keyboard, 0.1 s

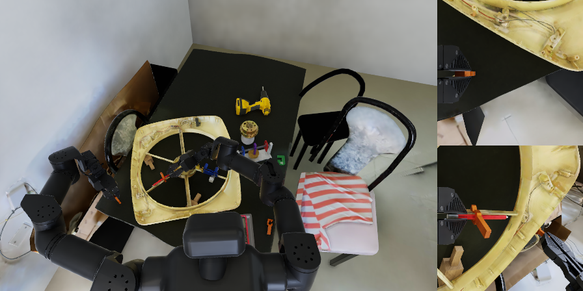R -256 1092 592, -73 68 -12, -57 -49 66, 6. L -507 1098 476, 9 99 -12, -71 -2 -71, 8. Camera 1185, -1 82 57, 100 2 0

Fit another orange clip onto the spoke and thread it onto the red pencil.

R> x6 L> d5 r19 i3 j3 x8
